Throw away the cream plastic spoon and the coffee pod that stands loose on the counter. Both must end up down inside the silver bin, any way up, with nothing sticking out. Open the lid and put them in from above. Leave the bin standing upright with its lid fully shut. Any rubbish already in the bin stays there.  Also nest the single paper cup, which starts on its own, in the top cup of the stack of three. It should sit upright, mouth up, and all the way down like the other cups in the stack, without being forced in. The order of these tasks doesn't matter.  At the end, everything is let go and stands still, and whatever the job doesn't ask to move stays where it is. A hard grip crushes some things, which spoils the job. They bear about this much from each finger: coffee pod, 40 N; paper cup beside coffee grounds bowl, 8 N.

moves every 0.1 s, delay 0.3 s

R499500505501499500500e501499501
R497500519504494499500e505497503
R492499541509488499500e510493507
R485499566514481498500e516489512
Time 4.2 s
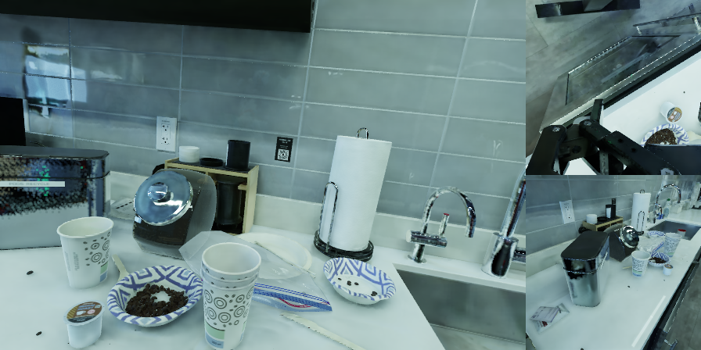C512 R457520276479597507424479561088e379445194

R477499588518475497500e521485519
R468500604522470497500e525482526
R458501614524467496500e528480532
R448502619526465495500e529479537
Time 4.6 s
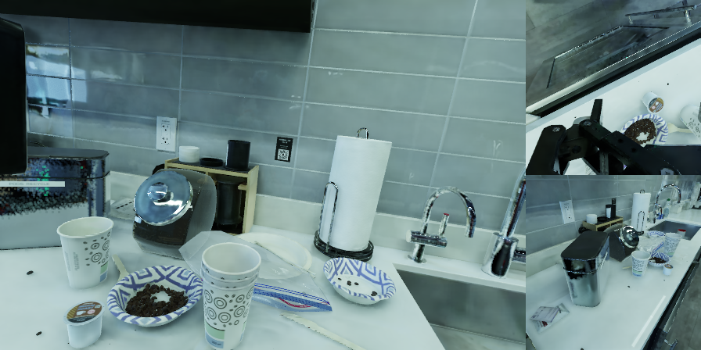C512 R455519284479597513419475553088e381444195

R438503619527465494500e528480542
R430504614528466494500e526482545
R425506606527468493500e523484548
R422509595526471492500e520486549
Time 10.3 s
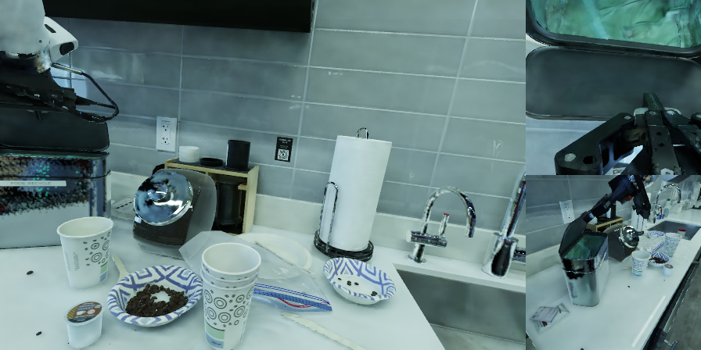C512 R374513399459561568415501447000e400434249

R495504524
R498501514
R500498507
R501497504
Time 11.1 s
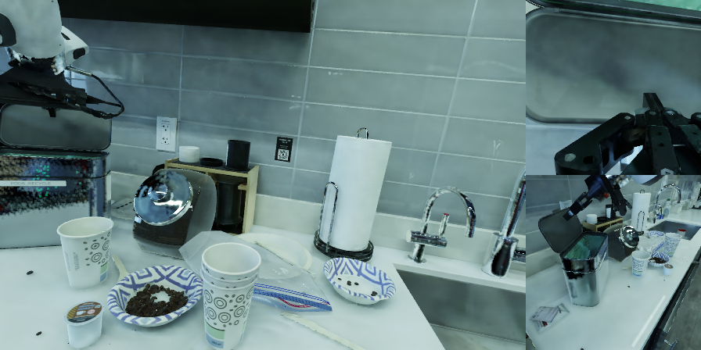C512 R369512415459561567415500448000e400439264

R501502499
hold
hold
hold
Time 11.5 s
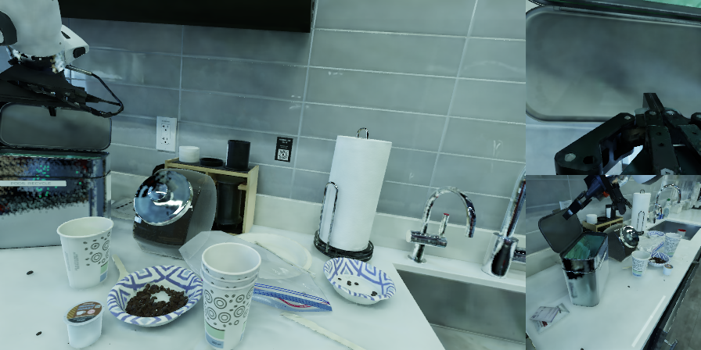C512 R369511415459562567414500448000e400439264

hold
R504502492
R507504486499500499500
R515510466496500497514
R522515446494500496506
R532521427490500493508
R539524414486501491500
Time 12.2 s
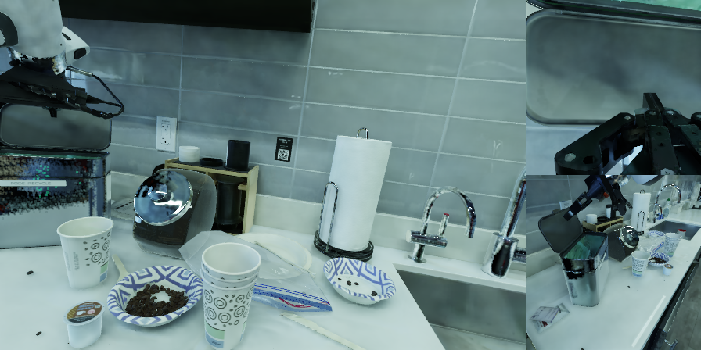C512 R369513415460562567414500449002e400439263

R546530410479503487511
R550535410474505484507
R554540413470508481511
R556543417468510480506
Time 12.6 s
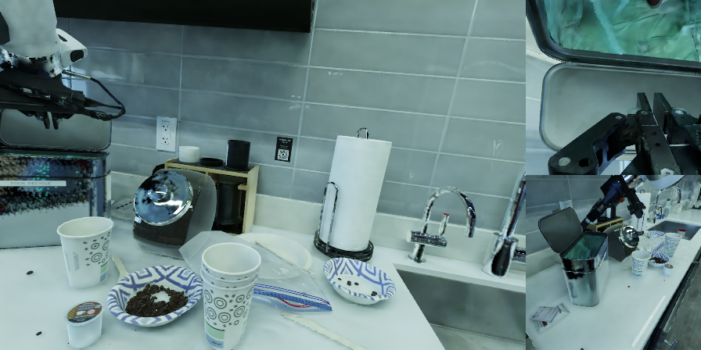C512 R378519401466571562414502450013e400436254

R555543422468510479510
R553542427469510479506
R545536437473509482508
R539530445477508484500
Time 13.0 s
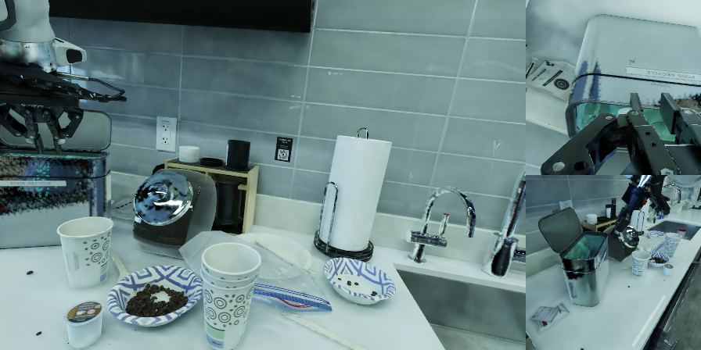C512 R394531379485591539411505454026e401433243

R527521459483506488500
R519516469487505492500
R509510479491503495500
R504506485494502498500
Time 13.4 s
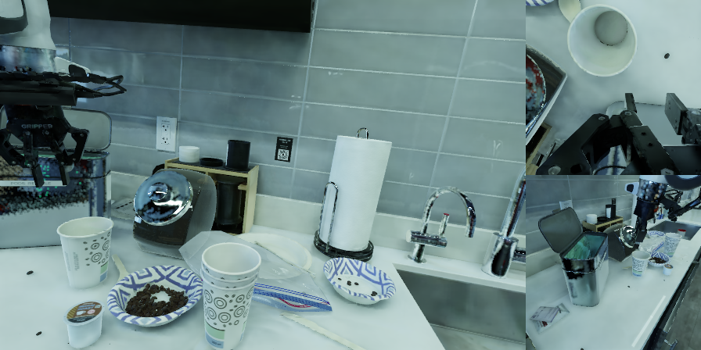C512 R408542363506599515409511460035e401433242

R501503490496501499500
R501501491497501499500
R501501492497501499500
R500501492497501499500
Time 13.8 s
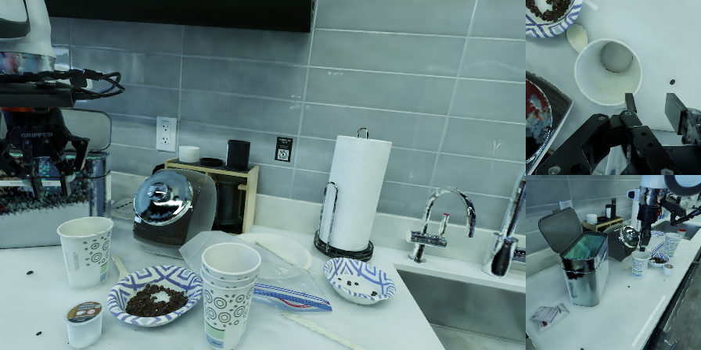C512 R412545359511599508409513461035e401433243

R500500493
R500499495
R500499497
R501498499
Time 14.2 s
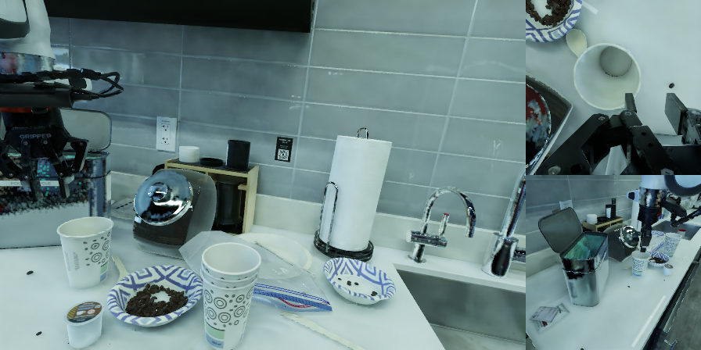C512 R412545357512599506409513462035e400433243

R501498499
R500498500
hold
hold
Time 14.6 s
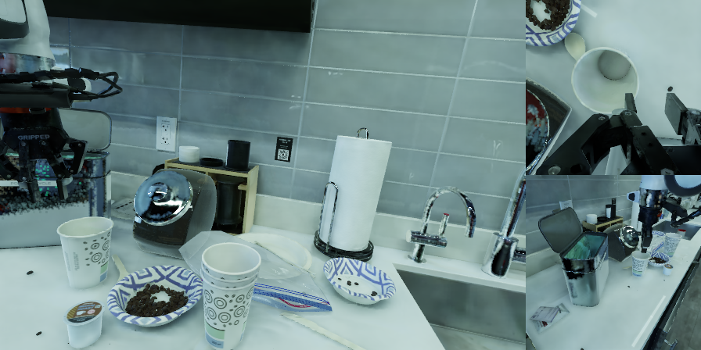C512 R412545356512599505408513462035e400433243

hold
hold
hold
R501506500500500500493
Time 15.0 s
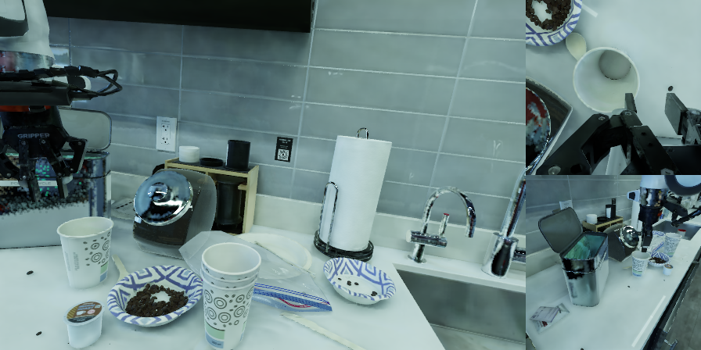C512 R412545356512599505408513462035e400433243

R502512501500500500493
R503527502
R505540503
R505548506
R505550507
R503541507
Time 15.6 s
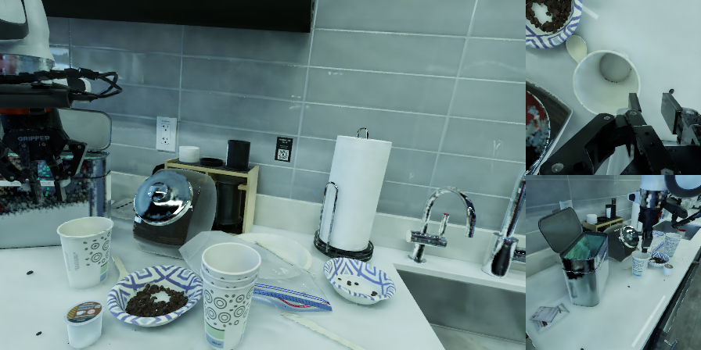C512 R412547356513599504409514462027e401433244

R502531506
R501519506
R500511505
R500506505
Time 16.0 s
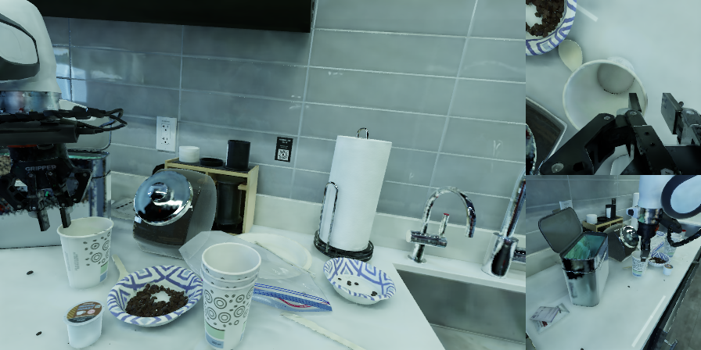C512 R414558356513599503409513462027e403435250

R500505504
R500505504
R500505504
R500505503
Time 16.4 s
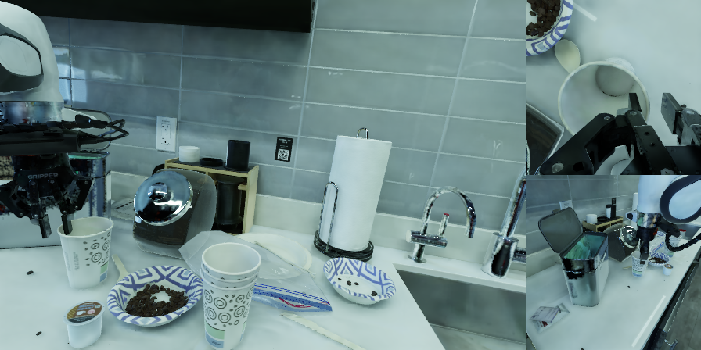C512 R414561357513599503409513462027e404435253

R501505501
R501503500
R502502500
hold
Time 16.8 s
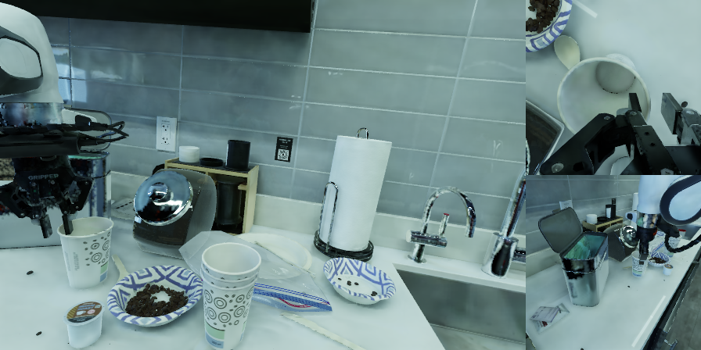C512 R414562358512599505409513462027e404435253

hold
hold
hold
hold
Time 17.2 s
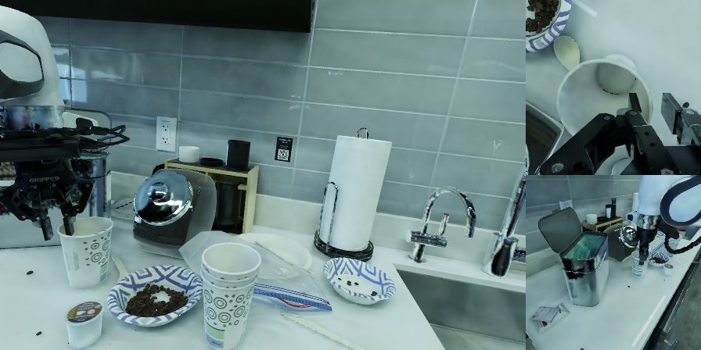C512 R414563358512599505408513462027e404435253

R499499500500500500472
R499499500500500500472
R499499500500500500476
R499499500500500500487
hold
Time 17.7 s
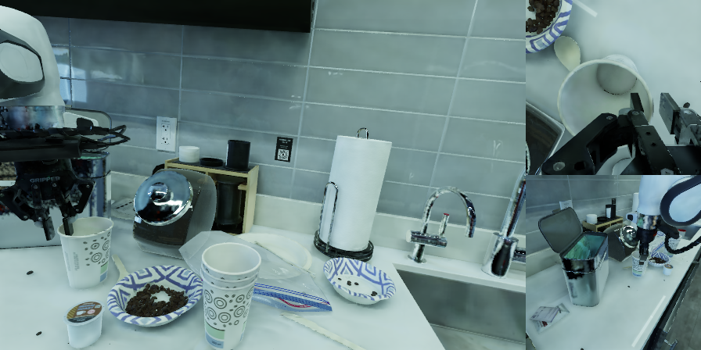C512 R414563358512599505408513462019e405435253

hold
hold
hold
hold
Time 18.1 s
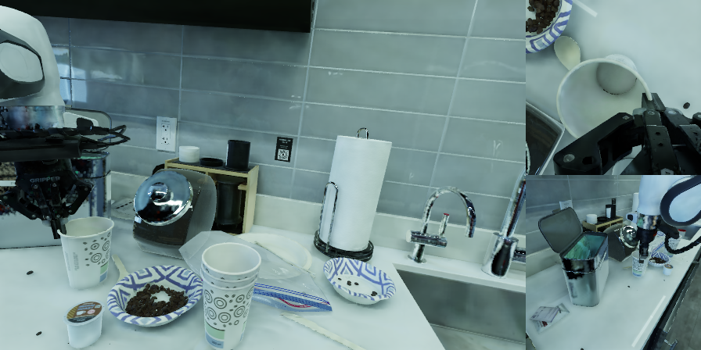C512 R414563358512599505408513462002e404435253

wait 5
R500493500
R499486499
R501468497
R503452493
R523445486499501501498
R541444480498501502498
R558449474
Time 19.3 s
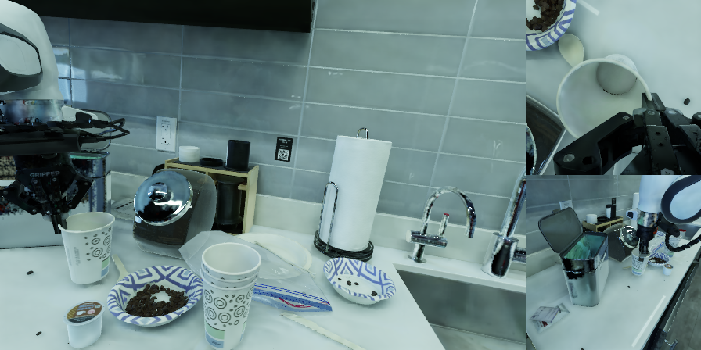C512 R415559358513599506408514463002e404435251

R567455472498501502498
R569459472498501502498
R567461472498501502498
R563462474498500503498
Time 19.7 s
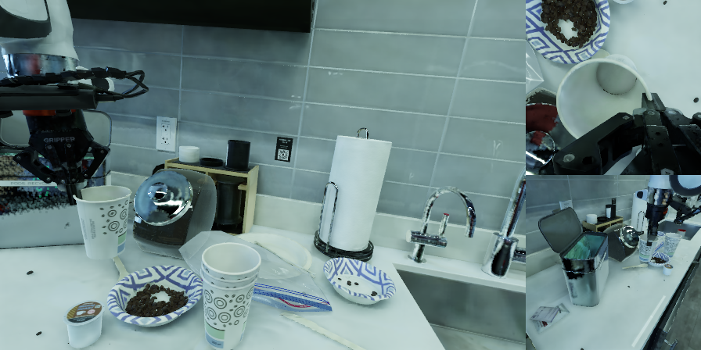C512 R427543353514599506407515466002e401433240

R560463476498500503498
R550468480498500503498
R542472484498499503498
R528480490498498503498
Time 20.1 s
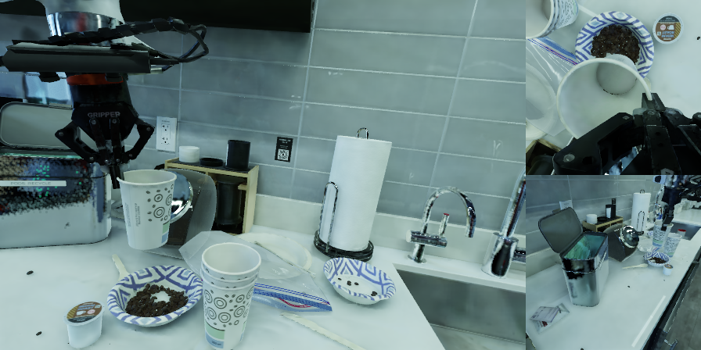C512 R447533346515599505406516470002e401432234

R518486494498498503498
R508493497498498503498
R502497499498497503498
R500499500498497503498
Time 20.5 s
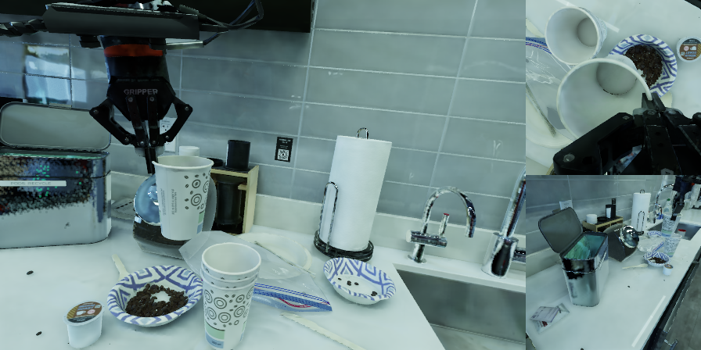C512 R463523340515599505405516472002e402432231

R499499500498497503498
R499499500499497503498
R505499499499497503498
R512500498499498503498
R527501494
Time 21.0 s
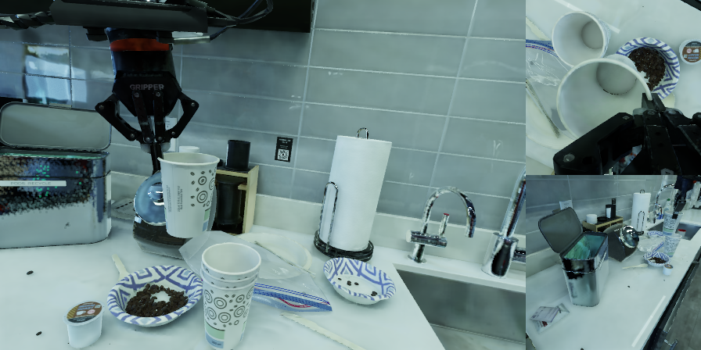C512 R465522339515599505405515472002e402432231

R540503491
R546505490
R547505491
R536505496
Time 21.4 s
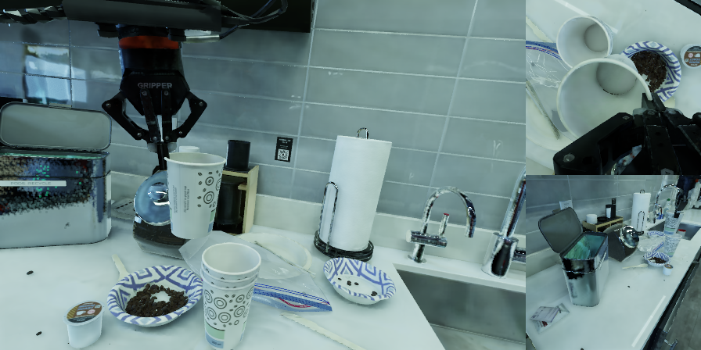C512 R469522338513599505405514471002e402432232

R526504500
R514503504
R507502506
R503501506
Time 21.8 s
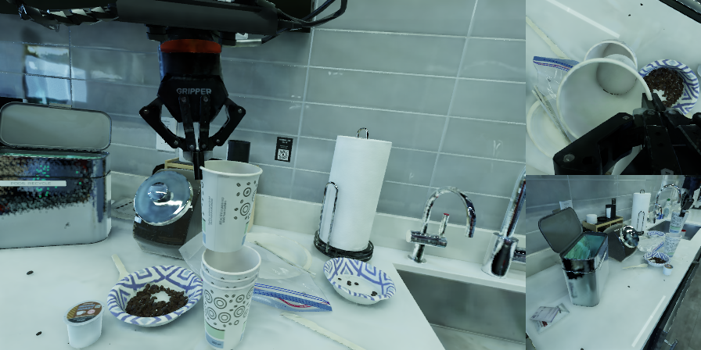C512 R481522333512599503405513471002e405432234

R502501506
R501501505
R501502504
R501501502
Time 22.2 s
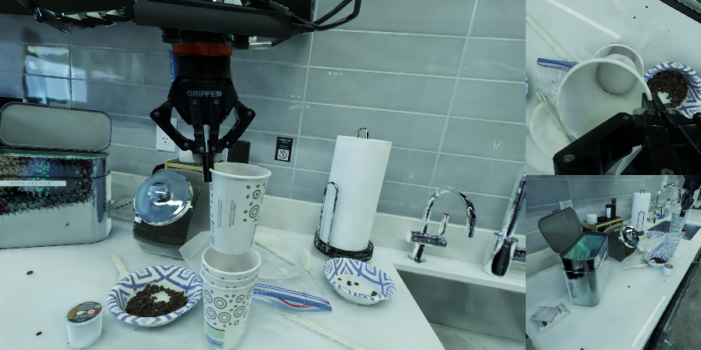C512 R484523333512599503405513471002e406433235

hold
hold
hold
hold
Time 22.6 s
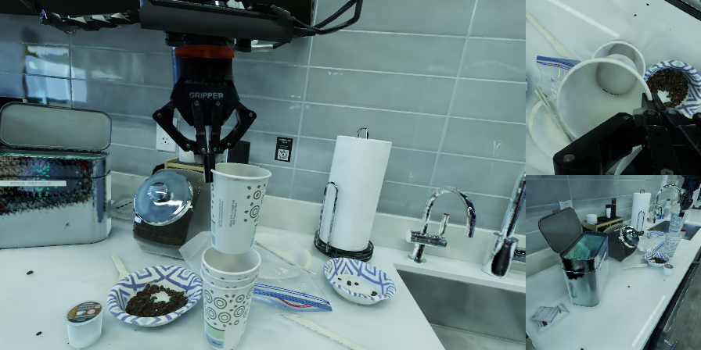C512 R484523334511599504405512470002e407433236

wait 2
R499508500
R499516500
R498528499
R497539498
R497545497
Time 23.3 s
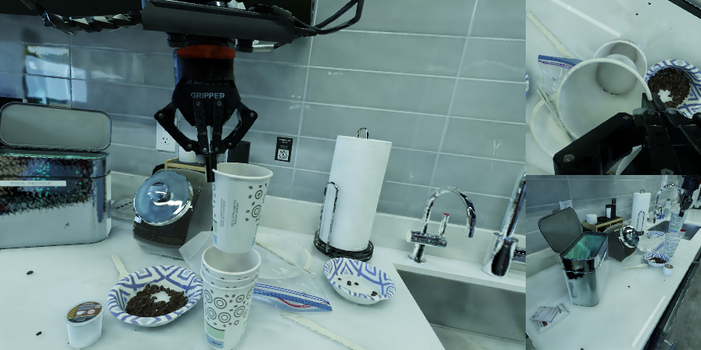C512 R484523334512599504405512470002e407433236

R496548496
R496546496
R496543496
R496537496
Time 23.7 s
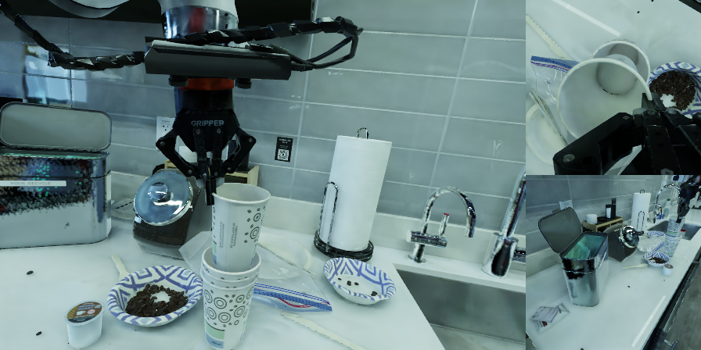C512 R485531335512599504405512470002e409433239

R497531496
R497525496
R497521496
R497514497
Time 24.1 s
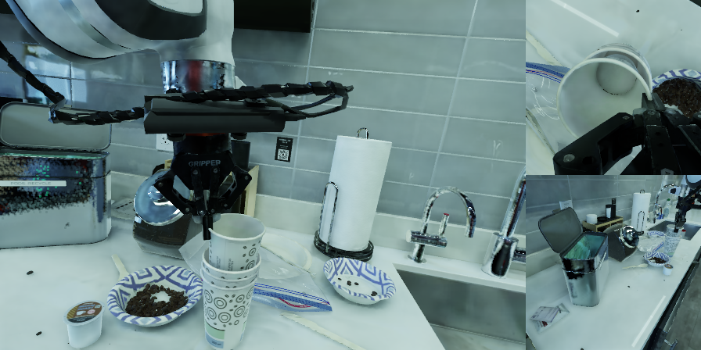C512 R484545335511599504406512469002e412434243

R497509497
R497505497
R497503497
R497503496
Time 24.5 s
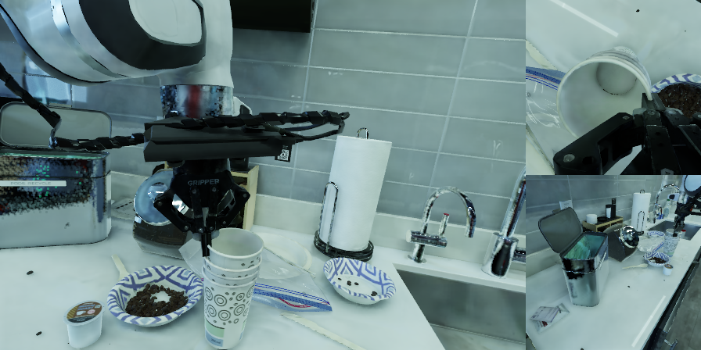C512 R484551335511599504406512469002e413434245

R497502496
R497501497
R498500497
R498500497
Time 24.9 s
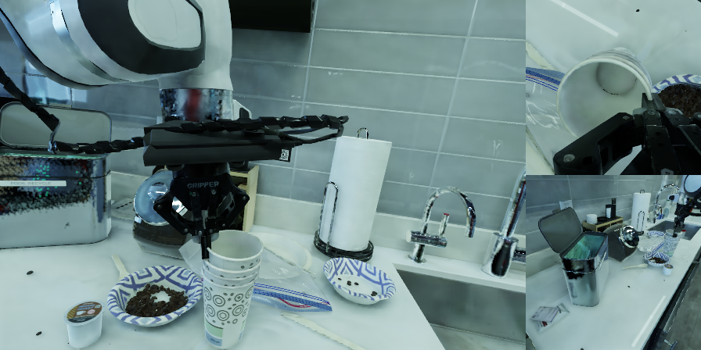C512 R484551335511599504406512469002e414434246

R499500497
R499499498
hold
hold
